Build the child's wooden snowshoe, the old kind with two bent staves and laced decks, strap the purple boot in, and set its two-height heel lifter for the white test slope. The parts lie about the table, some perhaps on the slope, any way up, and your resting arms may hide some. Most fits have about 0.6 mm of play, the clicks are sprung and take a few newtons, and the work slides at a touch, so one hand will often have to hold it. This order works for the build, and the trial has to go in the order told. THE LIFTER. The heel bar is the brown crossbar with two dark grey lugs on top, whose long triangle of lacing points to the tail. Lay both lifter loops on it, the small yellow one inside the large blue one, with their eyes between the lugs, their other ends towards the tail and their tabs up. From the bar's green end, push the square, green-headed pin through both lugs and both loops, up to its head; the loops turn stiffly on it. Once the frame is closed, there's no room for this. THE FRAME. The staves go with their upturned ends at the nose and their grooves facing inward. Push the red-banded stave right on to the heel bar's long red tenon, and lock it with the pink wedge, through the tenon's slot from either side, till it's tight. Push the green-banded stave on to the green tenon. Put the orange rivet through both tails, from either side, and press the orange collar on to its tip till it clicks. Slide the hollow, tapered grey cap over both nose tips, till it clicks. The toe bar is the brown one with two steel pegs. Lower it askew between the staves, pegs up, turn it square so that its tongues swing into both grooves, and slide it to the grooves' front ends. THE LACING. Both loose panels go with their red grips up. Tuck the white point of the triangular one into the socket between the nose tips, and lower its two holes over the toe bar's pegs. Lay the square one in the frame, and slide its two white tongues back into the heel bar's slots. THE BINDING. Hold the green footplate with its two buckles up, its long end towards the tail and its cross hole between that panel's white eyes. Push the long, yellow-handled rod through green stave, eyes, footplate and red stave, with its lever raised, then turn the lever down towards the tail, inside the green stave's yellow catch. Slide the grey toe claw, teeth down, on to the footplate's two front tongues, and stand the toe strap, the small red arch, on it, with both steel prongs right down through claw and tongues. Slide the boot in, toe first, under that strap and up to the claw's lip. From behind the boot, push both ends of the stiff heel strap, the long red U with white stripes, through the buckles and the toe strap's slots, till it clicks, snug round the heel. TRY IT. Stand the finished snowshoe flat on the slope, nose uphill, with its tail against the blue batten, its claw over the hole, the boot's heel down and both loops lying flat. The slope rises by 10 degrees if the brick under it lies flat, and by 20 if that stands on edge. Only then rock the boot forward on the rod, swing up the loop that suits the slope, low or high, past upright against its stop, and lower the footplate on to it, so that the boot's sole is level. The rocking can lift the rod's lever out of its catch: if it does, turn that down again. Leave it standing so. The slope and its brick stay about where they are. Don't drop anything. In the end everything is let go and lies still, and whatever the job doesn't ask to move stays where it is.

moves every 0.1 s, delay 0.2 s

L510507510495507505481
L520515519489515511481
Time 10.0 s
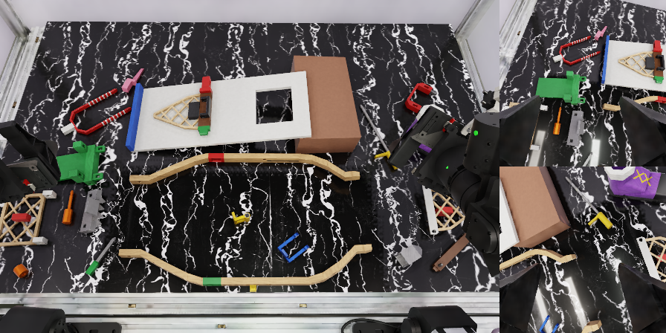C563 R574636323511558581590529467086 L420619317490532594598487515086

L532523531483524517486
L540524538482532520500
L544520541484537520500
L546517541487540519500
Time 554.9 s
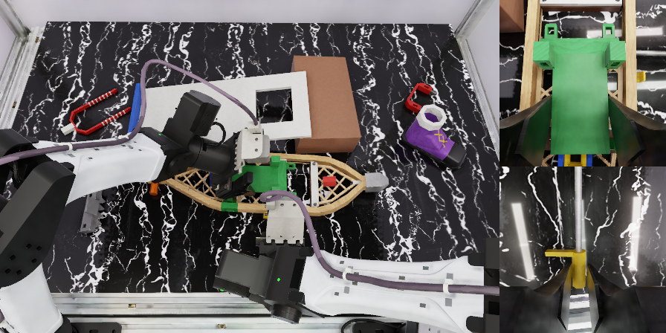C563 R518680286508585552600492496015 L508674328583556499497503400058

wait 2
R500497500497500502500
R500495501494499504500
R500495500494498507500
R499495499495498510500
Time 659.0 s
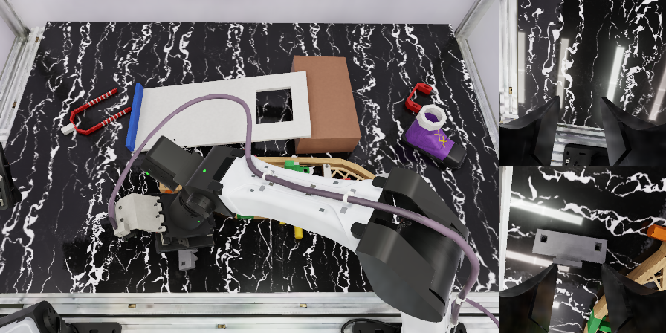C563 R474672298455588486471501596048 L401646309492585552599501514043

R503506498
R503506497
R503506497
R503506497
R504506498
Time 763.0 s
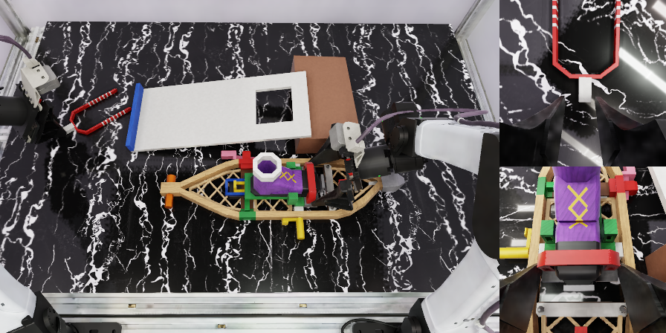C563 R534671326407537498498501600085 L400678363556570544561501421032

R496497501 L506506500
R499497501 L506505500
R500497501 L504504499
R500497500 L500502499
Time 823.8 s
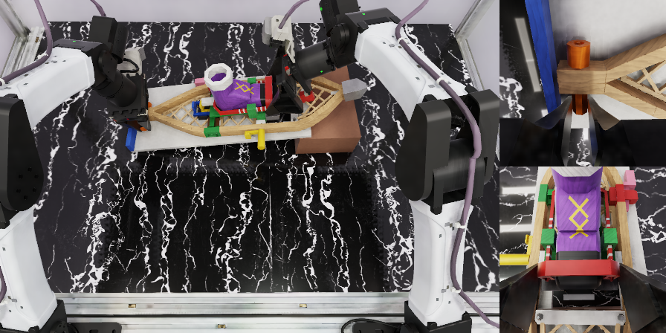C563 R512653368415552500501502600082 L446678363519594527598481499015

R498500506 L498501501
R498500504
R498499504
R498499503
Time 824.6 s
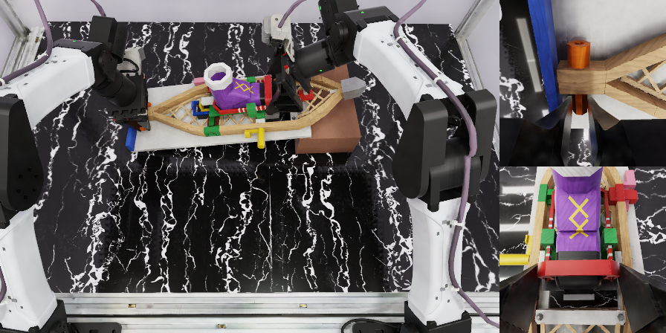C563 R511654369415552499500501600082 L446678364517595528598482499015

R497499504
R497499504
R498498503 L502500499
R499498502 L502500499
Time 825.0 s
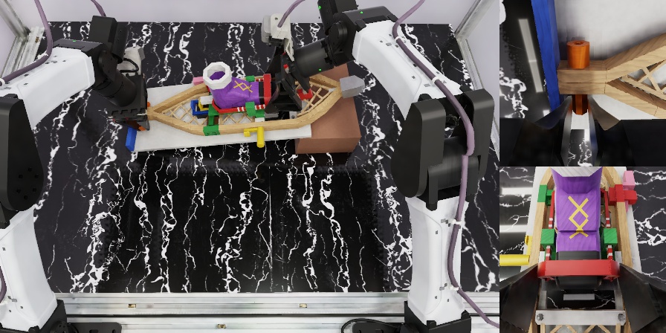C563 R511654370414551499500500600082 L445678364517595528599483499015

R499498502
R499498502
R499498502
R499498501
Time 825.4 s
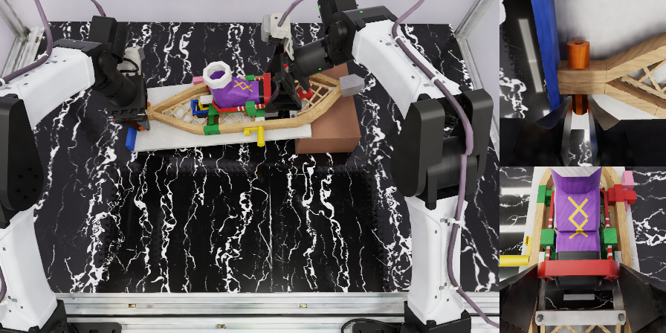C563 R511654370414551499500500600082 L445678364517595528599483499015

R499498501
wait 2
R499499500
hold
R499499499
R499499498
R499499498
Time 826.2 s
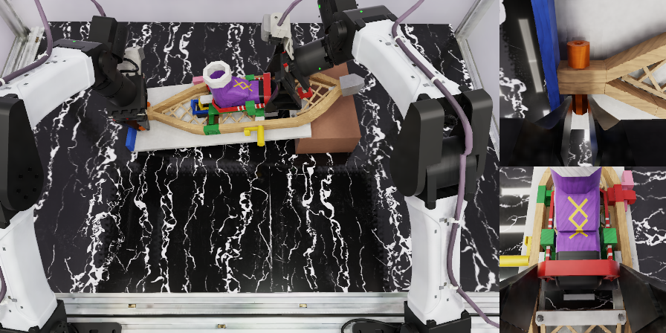C563 R511654370414551500500501600082 L445678364517595528599483499015

R499499498
R499499497
R499499497
R499499497
R499500497
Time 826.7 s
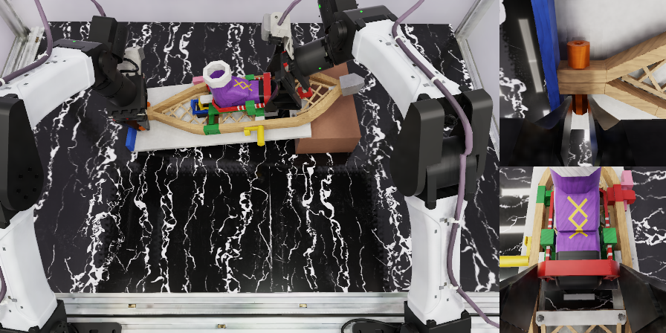C563 R511654370414551500500501600082 L445678364517595528599483499015

R499499497
R499499497
R499499497
R499496497
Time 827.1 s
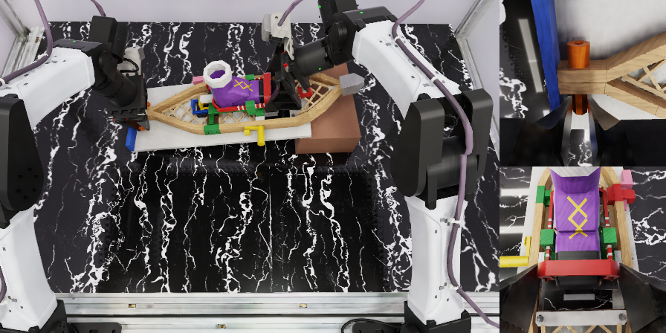C563 R511654370414551500500500600082 L445678364517595528599483499015

R499494497
R498492497
R498491497
R498491497
R498491497
R498491497
R498491497
R498491497
R498491497
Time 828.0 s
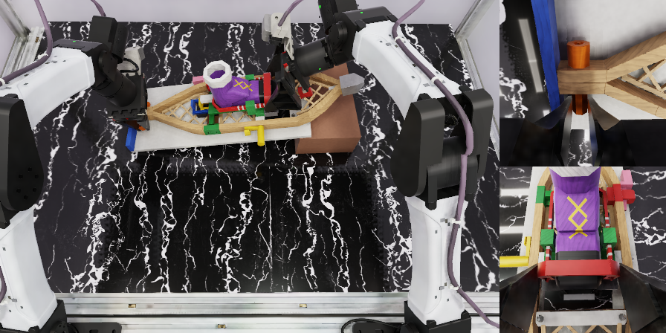C563 R511654370414551500500500600082 L445678364517595528599483499015

R498492497
R498492497
R498493498
R499493499
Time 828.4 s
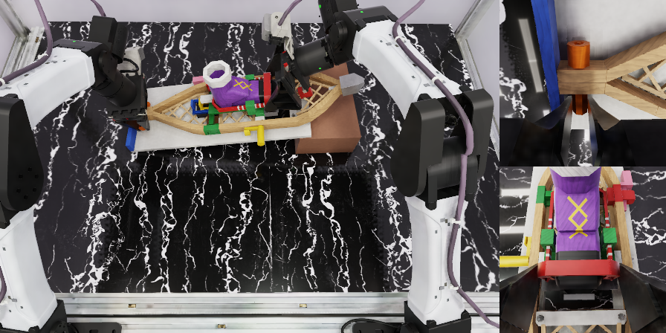C563 R511654370414551500500501600082 L445678364517595528599483499015

R499494500
R499495500
R499496501
R499496501
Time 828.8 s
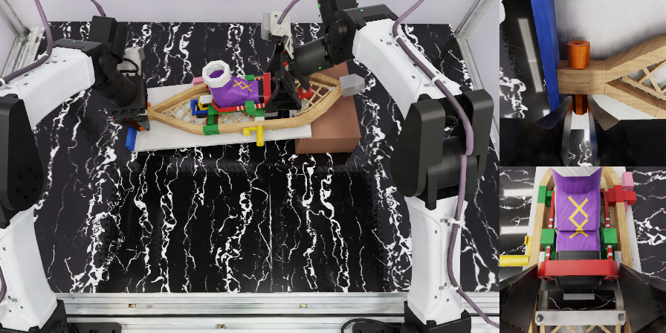C563 R511653369414551499500502600082 L445678364517595528599483499015

R499497501
hold
hold
hold
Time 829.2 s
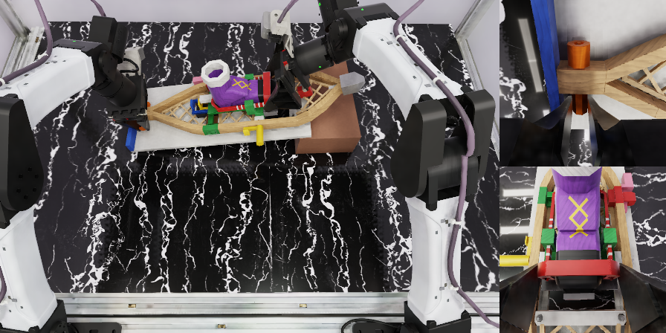C563 R511652369414551500500501600082 L445678364517595528599483499015

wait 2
R500502501
R501504501
R501506501
R501508501
R502510501
R502511501
R502512501
R502513501
R502513501
R502513501
R502513500
R502513500
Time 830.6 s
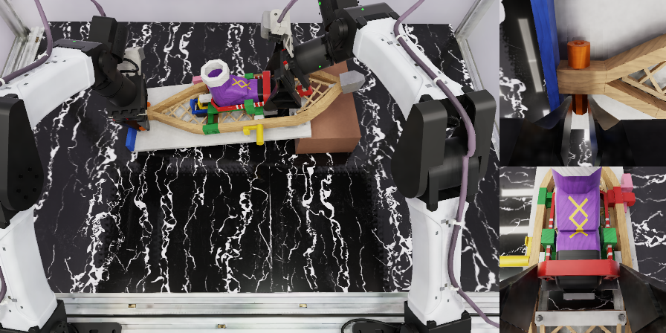C563 R511652370414551500500500600082 L445678364517595528599483499015

R502512500
R502511500
R502510500
R502510500
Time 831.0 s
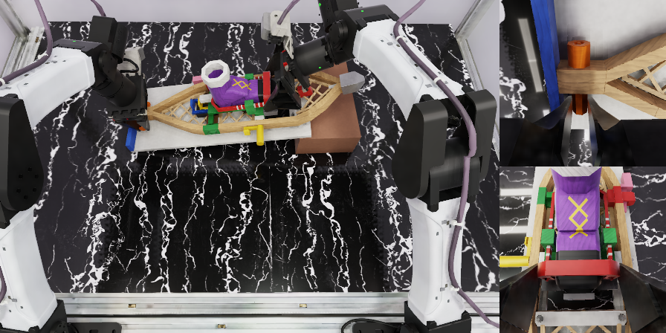C563 R511653370414551500500500600082 L445678364517595528599483499015

R502512500
R503514500
R503515500
R503516499
R503514499
R503512499
R502509500
R502508500
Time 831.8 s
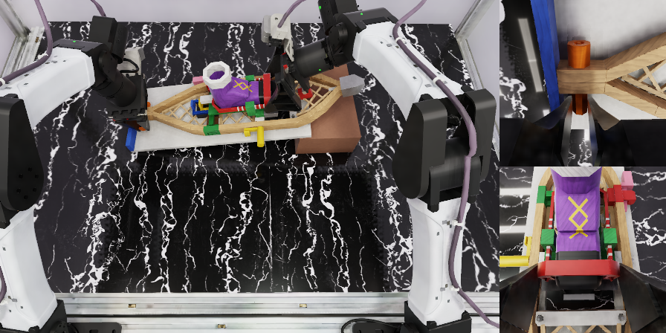C563 R511654370414551500500499600082 L445678364517595528599483499015

R502507500
R502507500
R502506500
R501506500
R502506500
R502507500
R502507500
R502506500
R501506500
R501506499
R502507499
R502509499
R502510499
R502511499
R502510499
R502510499
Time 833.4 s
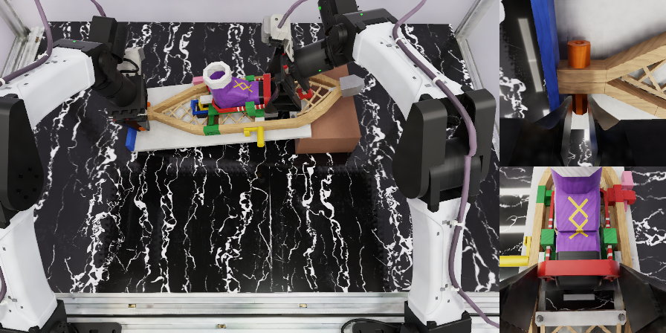C563 R511654370414551501500499600082 L445678364517595528599483499015

R502509499
R502510499
R502510499
R502509499
R502509499
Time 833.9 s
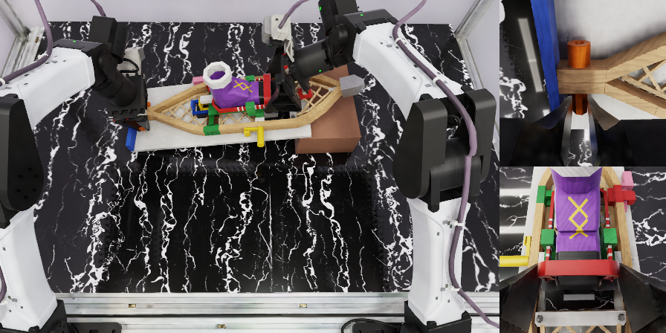C563 R511654370414550500500499600082 L445678364517595528599483499015

R501508499
R501508499
R501508499
R501508499
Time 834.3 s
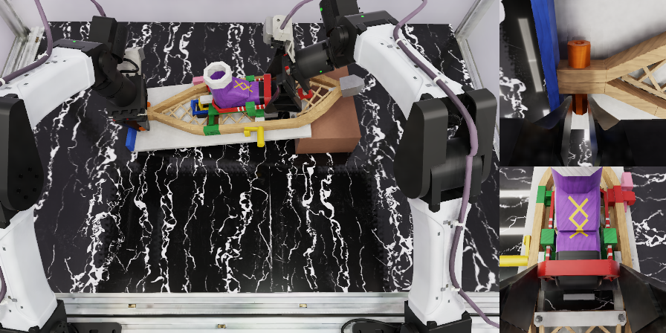C563 R511654370413550500500499600082 L445678364517595528599483499015

R501507499
R501507499
R501507499
R501507499
R501507499
R501507499
R501505499499500499514 L500500500501500500514
R500503499499500499505 L500500500501500500505
R500501500
R503501499
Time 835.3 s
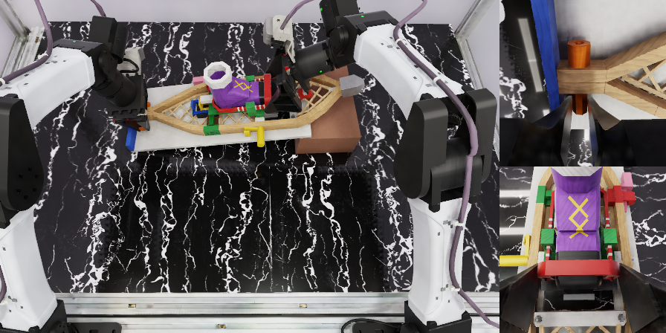C563 R510654370413549500499497600085 L446678364518595527598482499024

R507503500497502497500 L497493498
R509504502497503497500 L497484496
R515501502497503497500 L497472493501503501500
R522499502497504496500 L497460490501506501500
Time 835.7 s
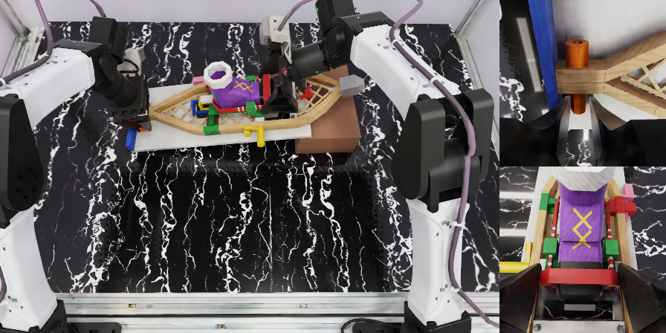C563 R509654369412547499496496600085 L446678363517595527598482499020

R530491501496504496500 L503458494503519499500
R537482500495504496500 L510460501505531497500
R539468496494507493500 L517468506507542495500
R537459491493510490500 L520477505506547494500
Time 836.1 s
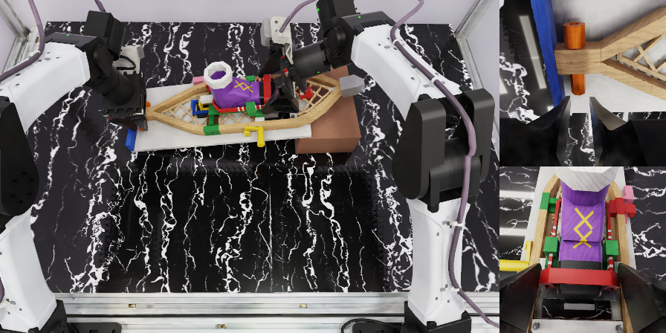C563 R510652369412547498495494600085 L446671362520595526598483488020

R526455473490517480500 L522487503506550493500
R518448458489525470500 L523496501506551493500
R512447456489535464500 L524498499507551491500
R505456454489541461500 L526495499510551490500
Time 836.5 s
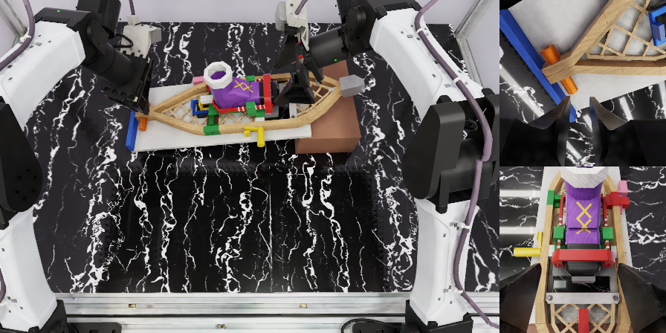C563 R516640366416554504502497600085 L449664366534591523584482448020

R505481467489550464500 L528491502513550488500
R510502482490557466500 L529490502515550486500
R513509497497563471500 L530490502517549485500
R513504504504566475500 L530491502518548484500
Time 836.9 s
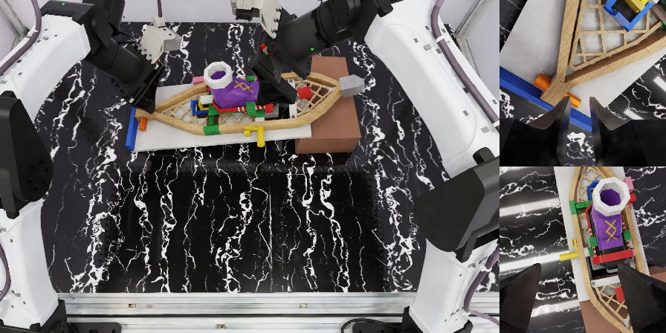C563 R506625351437575520526496596085 L454663368548587514551486415020

R511498509513566484500 L528492500517541485500
R510493513520566491500 L526492500515535485500
R508492518526564500500 L520493497510524488500
R506488522531562507500 L515494497505516491500
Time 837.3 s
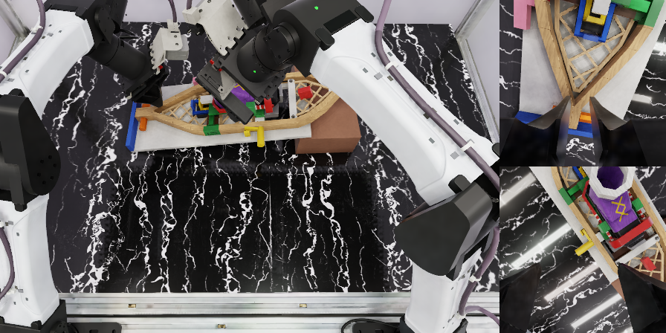C563 R499630346466584543564487576085 L459662370561579507514498401020

R500487529535560513500 L511495496501509493500
R494486535539558517500 L510496496499506494500
R489493548534549516500 L509498495498504494500
R486506557528540513500 L508498495498503495500
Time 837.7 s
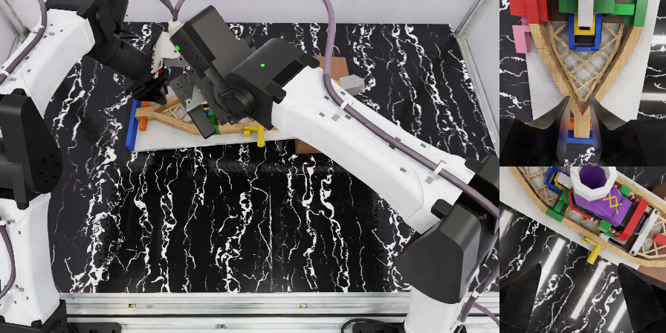C563 R492632346486570570589479539085 L461661370564577505502504400020

R492517558519530506500 L507498496498502496500
R497515553514524503500 L504498497498501497500
R508497538512519502500 L503499498
R516482529512517502500
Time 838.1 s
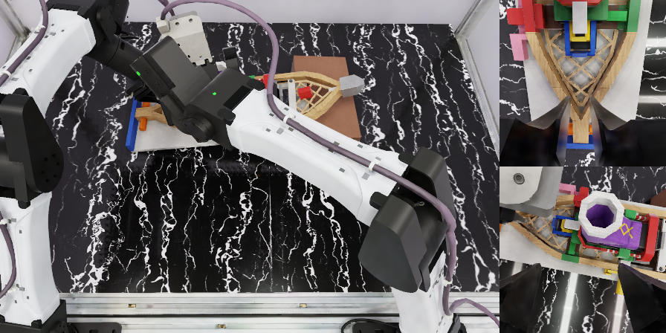C563 R482641356495559581597483518085 L463660369567574502500503400020

R522478523511516501500
R524480522510516500500
R524481521510516499500
R524482520509516499500
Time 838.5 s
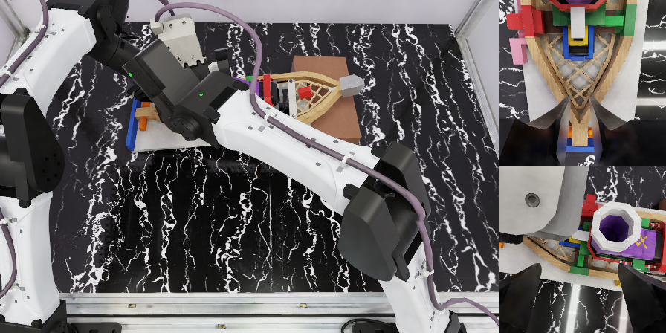C563 R479641358495557582597485517085 L463660369568573501500502400020

R524486518508514498500
R522495512506512496500
R517504506503509494500
R511505502502506495500
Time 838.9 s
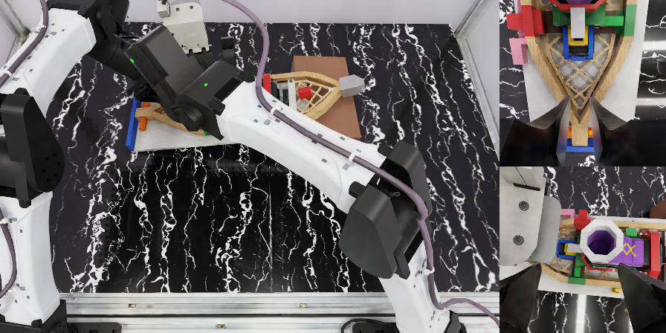C563 R483635363500551586599488507085 L463660369568573501500502400020

R507504500501503495500
R504501499501501497500
R502499498
R501499498
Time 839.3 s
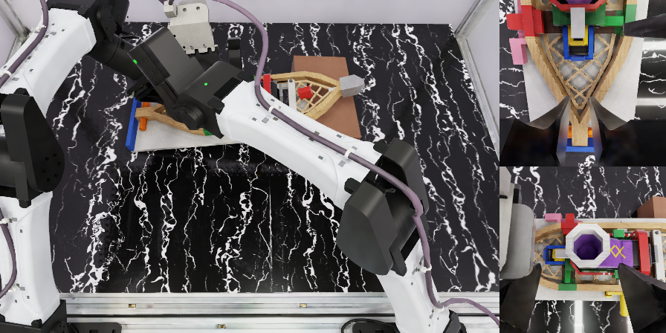C563 R485637364506550587599485501085 L463660369568573501500502400020

R500500497
R500500497
R500500498
R500499499
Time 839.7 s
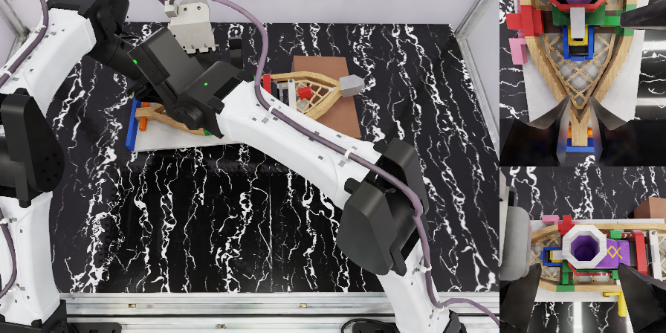C563 R486637364507549587599484501085 L463660369568573501500502400020

R499496500
R498495499
R498495499
R499495499
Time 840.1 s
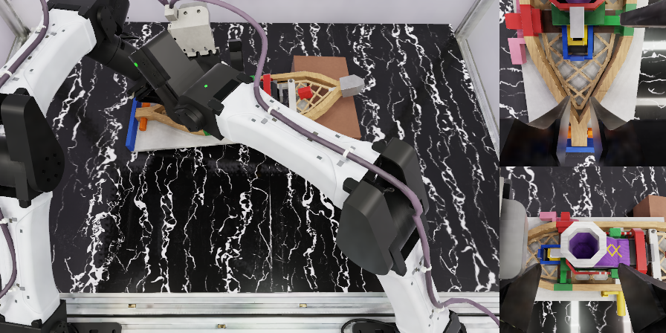C563 R486638364508550586598482501085 L463661369568573501500502400020

R500495500
R499495499
R499494500
R499495499
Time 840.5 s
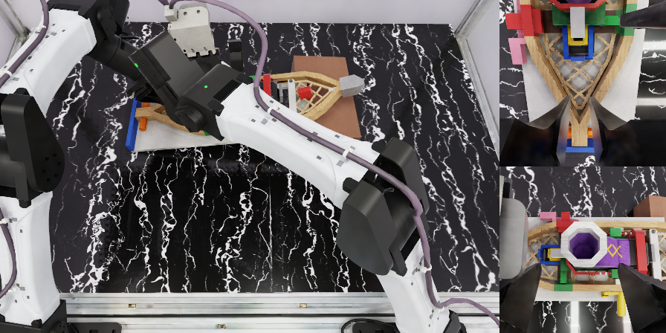C563 R486638364508550587598483501085 L463661369568573501500502400020

R499497500
hold
hold
hold
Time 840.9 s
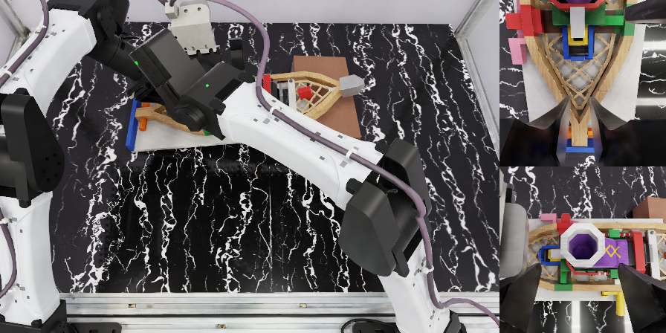C563 R486637364507549587599483501085 L463661369568573501500502400020

hold
R499500500499500500491 L489500500500500500510
R499500500499500500491 L478501500500500500510
R500500500500500500493 L466501500500500500507
L459501499
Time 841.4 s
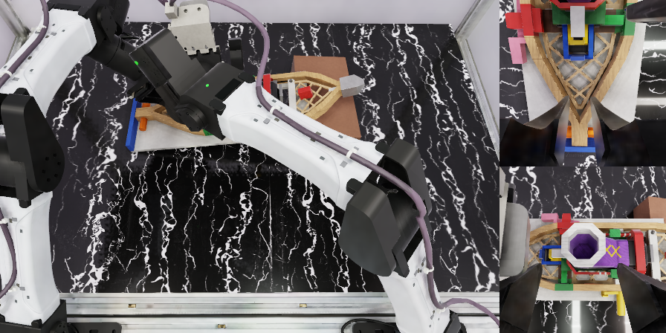C563 R486637364507549587599483502080 L463661369568574501499502400025

L465501498
R502502508 L472501497
R504505515500501500500 L480501497
R503506516 L485501497
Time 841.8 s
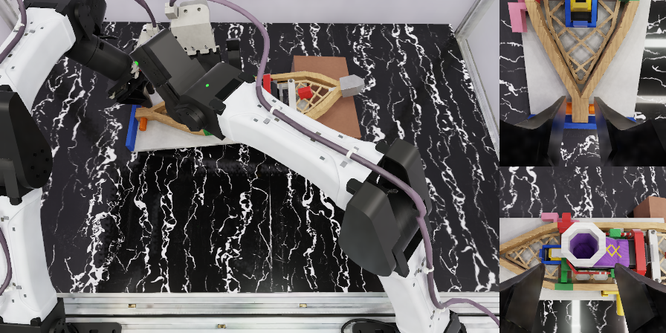C563 R486637364507550587599483502077 L451661370567574503502502400029

R503509519 L490500498
R503516519 L493500500
R501522517 L494500501
R500524516 L496500502
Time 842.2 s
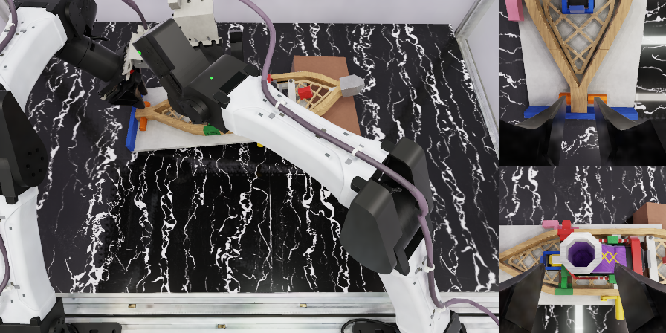C563 R487634367506548587599486501077 L449661369567574502500503400029

R499521513 L496500502
R499518514 L496499502
R499516515 L496499501
R500516516 L498499500
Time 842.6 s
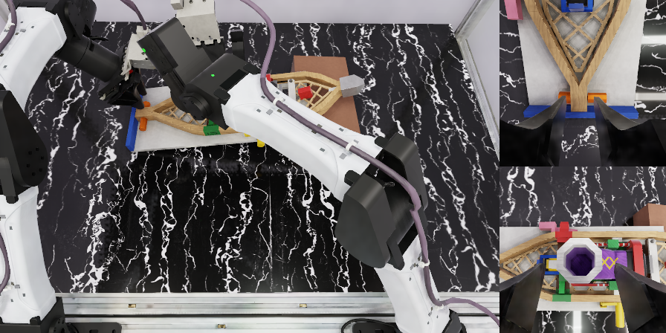C563 R487637369506549587599484502077 L449661369567574501499503400029

R500517514
R500517511 L502499500
R499516508 L503499500
R499515507 L503499500
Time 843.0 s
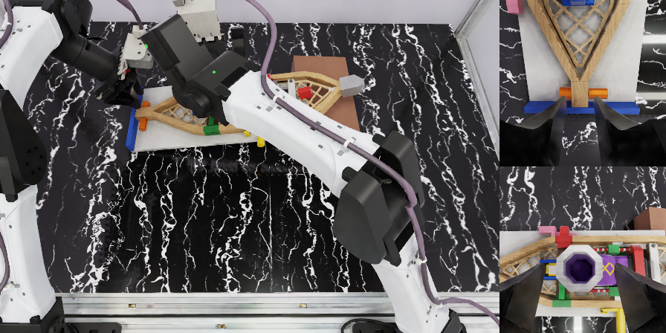C563 R487637371506549587599485501077 L448661369567574501499503400029

R499514507 L502499500
R500513506 L502499500
R501509505
R501503503
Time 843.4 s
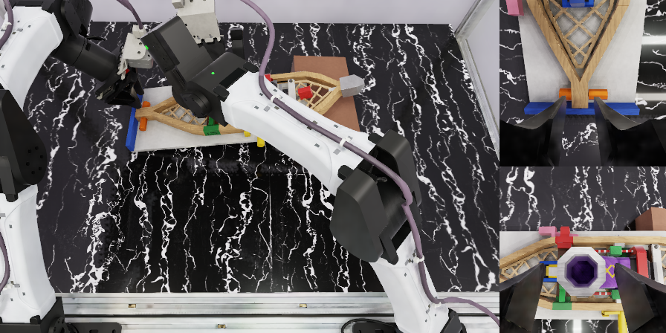C563 R487640372507550587599484502077 L448661369568574501499502400029

R500498501
R499497500
R499497499
R500498499
